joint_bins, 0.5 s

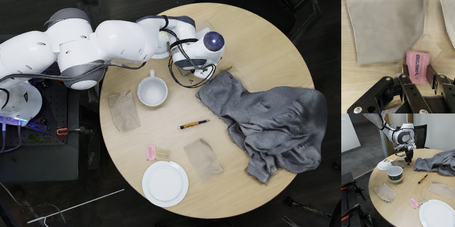R joints 14 63 -4 -77 5 140 72, 704 137 12, 0 0 -100, 90 43 0, 34. Camera 552 -211 1381, 0 12 -99, 100 -4 0

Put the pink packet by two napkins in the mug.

128 107 129 111 126 122 122 45
